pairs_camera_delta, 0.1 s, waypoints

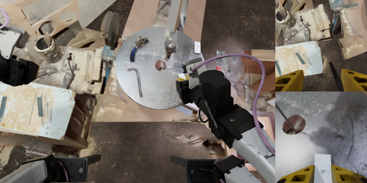R 155 -39 645, -26 -49 83, 94 -32 11, 20. L -307 -67 526, 12 -12 98, 95 31 -8, 48. Camera 627, 1 -27 -96

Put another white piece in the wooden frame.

R: position x=+80 y=-5 z=-23 rotation rx=+1.0 ry=-0.3 rz=+0.2 grip=-20 | L: position x=+0 y=+0 z=+0 rotation rx=+0.0 ry=+0.0 rz=-0.2 grip=+1
